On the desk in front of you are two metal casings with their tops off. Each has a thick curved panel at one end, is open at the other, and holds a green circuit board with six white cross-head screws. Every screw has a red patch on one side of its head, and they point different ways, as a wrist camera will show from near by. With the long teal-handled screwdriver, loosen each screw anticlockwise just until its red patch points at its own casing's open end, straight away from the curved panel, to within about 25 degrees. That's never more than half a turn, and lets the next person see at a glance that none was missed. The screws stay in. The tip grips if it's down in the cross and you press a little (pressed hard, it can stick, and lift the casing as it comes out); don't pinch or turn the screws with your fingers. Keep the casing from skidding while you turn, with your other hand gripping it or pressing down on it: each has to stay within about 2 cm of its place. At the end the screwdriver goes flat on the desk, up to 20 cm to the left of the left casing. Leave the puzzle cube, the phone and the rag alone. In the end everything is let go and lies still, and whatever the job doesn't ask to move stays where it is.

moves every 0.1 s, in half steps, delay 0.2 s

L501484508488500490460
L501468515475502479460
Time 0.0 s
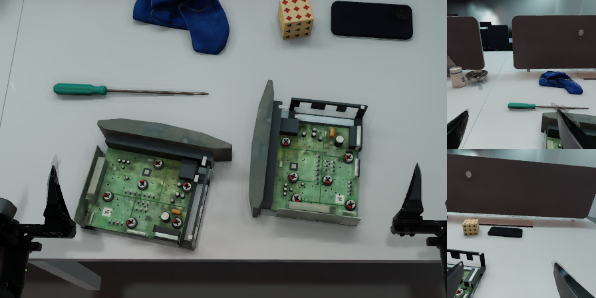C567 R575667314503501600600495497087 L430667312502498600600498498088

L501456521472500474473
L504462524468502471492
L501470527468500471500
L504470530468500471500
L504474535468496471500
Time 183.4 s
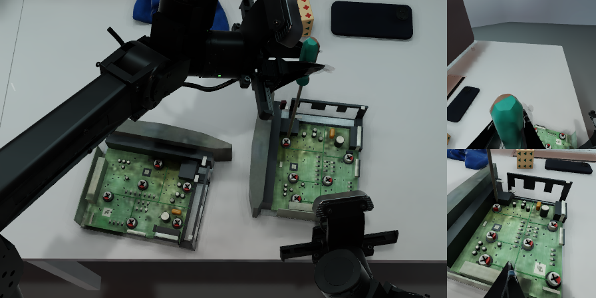C567 R536696310488544589599501513000 L527645339595530512514497401020

R503522490493496492500 L499508498
R503520490493496492500 L499508498
R503520490494496494500 L499514498
R503520490494496494500 L497520499
R503520490494496494500 L496514501500482500490
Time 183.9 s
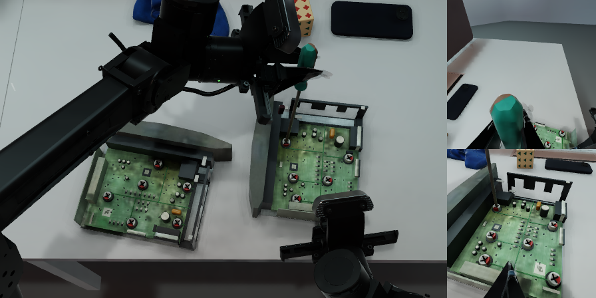C567 R536696310488544589599501513000 L527648339595530512513497401020

R503520490492494494500 L498512507499466503490
R503520490492494494500 L500512511498454505490
R502522489492494494500 L498512511497452503490
R502520489493496492500 L496512512497452503490
R502520489493496492500 L493512511497452503490
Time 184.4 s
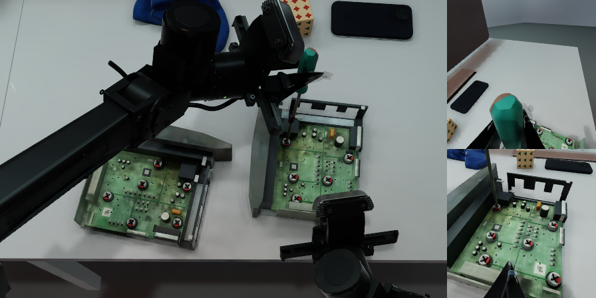C567 R536696310487544589599501513000 L528648338591529529530499405020

R503520490493496492500 L493512511496452501490
R503522490492494494500 L493512509496454501490
R502520489492494494500 L491512510496454501490
R500520489492494494500 L490512508496454501490
R502522489492496494500 L489512506496452501490
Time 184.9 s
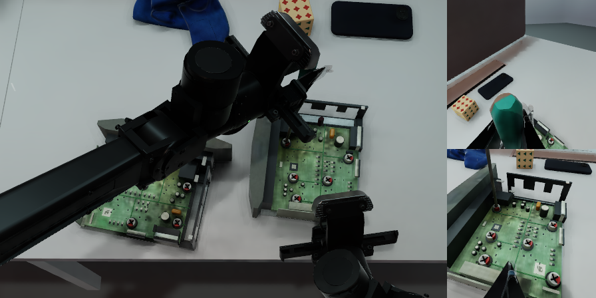C567 R536696310488544589599500513000 L528648340576529558561500420020

R503520490494496494500 L489512506496452501490
R503520490494494494500 L489512506494454502490
R503520490492494494500 L487512507494454500490
R503520490492496494500 L486514503496454499490
R502522489491496493500 L487512500496454501490
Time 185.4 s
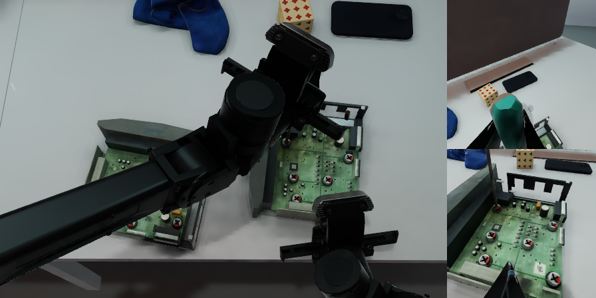C567 R536696310488544589599501513000 L528648341552530580584501446020

R503520490493496492500 L489512500496454501490
R503520490494496494500 L487512500496454501490
R503520490494496494500 L487512498496454499490
R503520490492494494500 L488512496496456499490
R503520490492494494500 L489512493496456501490
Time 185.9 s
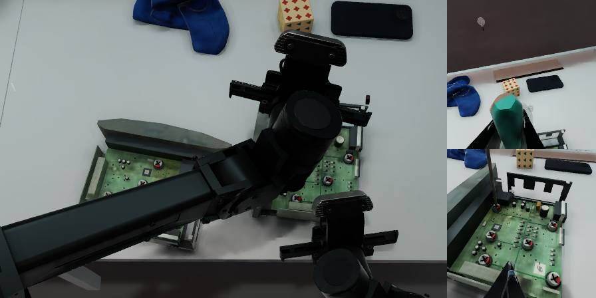C567 R536696310488544589599500513000 L528648342517530594598501481020

R502520489492494494500 L489512493498456501490
R502520489494496494500 L493502492498472501490
R502522489494496494500 L495490491498488501490
R503520490494496494500 L495482493
R503520490492494494500 L496478495
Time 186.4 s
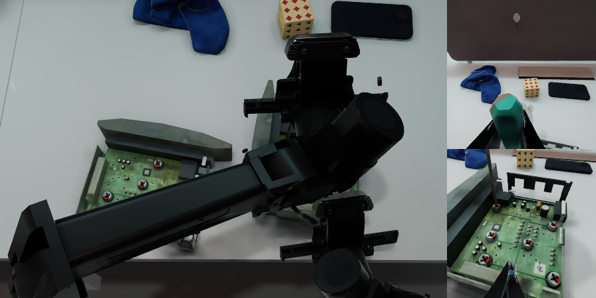C567 R536696310488544589599500513000 L527648343494531595600501506020

R503520490492494494500 L495486498
R500520489492494494500 L493494498
R502520489491496493500 L493502498
R502522489493496492500 L493500498
R503522490494496494500 L493500498
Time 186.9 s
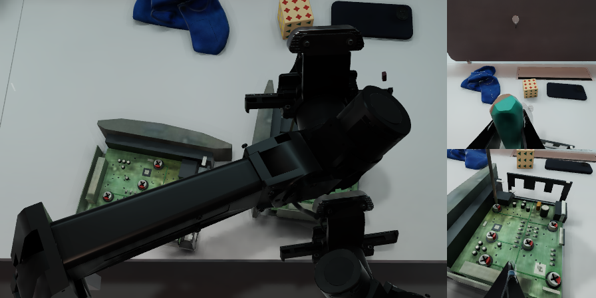C567 R536696310488544589599501513000 L527645342495532595600501505020

R503518490494494496500 L493500498
R502520489492494494500 L493500498
R502522489492494494500 L495500498
R503522490491496493500
R503520490491496493500
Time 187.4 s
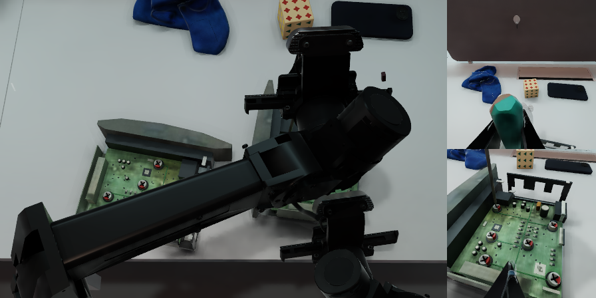C567 R536696310488544589599501513000 L527645342494531595600501506020

R503520490492494494500
R502520489494494494500
R502520489494496494500
R503520490494496494500
R503520490492496494500
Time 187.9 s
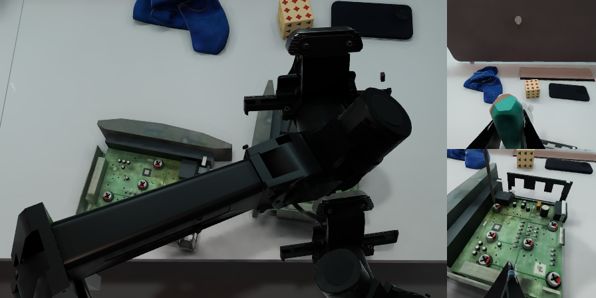C567 R536696310488544589599501513000 L527645342493531595600502507020

R502520489492494494500
R502494489492494494500 L498464501493502498490
R503468490494496494500 L497426503487502498490
R515460505497500499500 L482416502482504498490
R526450525505508509500 L467436501480504503490
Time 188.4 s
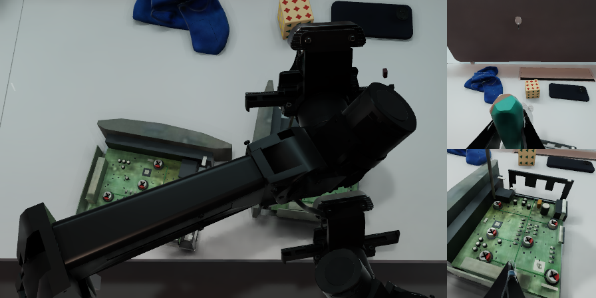C567 R536696309487548587599498516000 L527640342493533594600501507020

R518458526508508510500 L475472501483504506490
R517460524510506509540 L460504502481506505490
R523458528512506510540 L443520506477508502490
R528454530513508512540 L426510507478508497490
R519464523512506510540 L445492507487504494490
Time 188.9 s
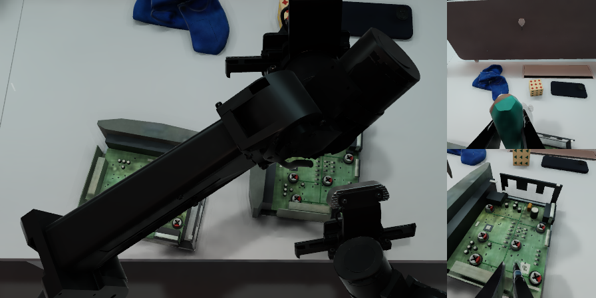C567 R542691312488549586599501514030 L519631343495547588600505504020

R518462521514506510540 L451498507487506494490
R523456524516506509529 L448512502482510498490
R528448526519508510513 L430508506482508496490
R518456521515506507500 L449496506490506495490
R519456519515506507500 L453502504489508498490
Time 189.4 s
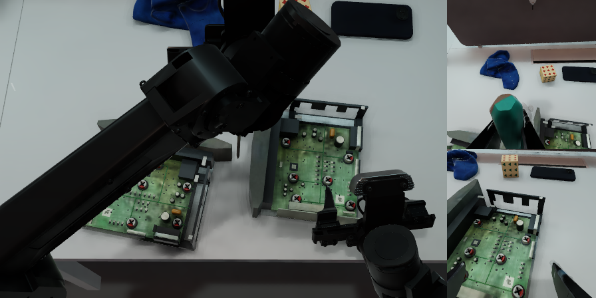C567 R548686315488544589599505510087 L502632345497558581600502502020

R526450520517506507500 L450512503484510497490
R531444521520508508500 L432510507484508497490
R521456516517506505500 L450502503490506497490
R520454514517504505500 L454506502489508498490
R527446516518506504500 L448512502485510499490
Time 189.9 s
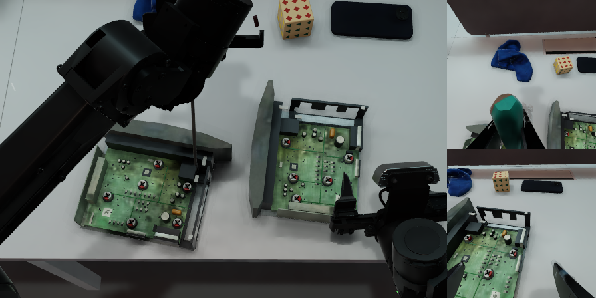C567 R553681317490539592599507508087 L487633346499566575600502500020

R531442516522508503500 L430514506483510500490
R522450513518506502500 L454508502489508500490
R524448513520506503500 L458510500489510498490
R530442513524506502500 L449516501484510497490
R536438512526508501500 L430516506482508498490
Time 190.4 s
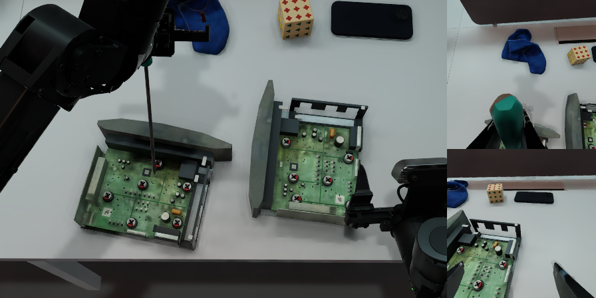C567 R558676319491533594600506507087 L475636347502573568600502495020

R525448510522506501500 L456510501489508498490
R528454507523506498500 L461514499487510498490
R536454504528508494500 L451518500485512499490
R544450503531510493500 L434522505481510500490
R529452504526506497500 L458514502487510498490
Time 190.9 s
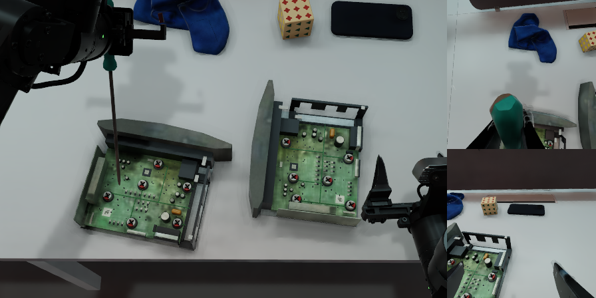C567 R566672320496523597600504503087 L459640349503581558600501493020

R530460502528506494500 L463522503485510499490
R535470498531508491500 L457530505482510498490
R543472495533510486500 L441536508478510499490
R528464496528508490500 L465524502485508499490
R513458500521504494500 L481536500488508496490
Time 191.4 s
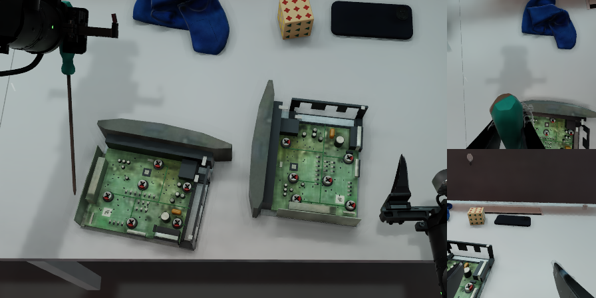C567 R574672319502511599600497499087 L445646351502588547600502491020

R507460502516504498500 L484552502490508495490
R507464502515504499500 L474566505488508496490
R508466499515504499500 L483540506495506498490
R508466499515504499500 L488540508492506496490
R504476501511502500500 L483554511487506498490
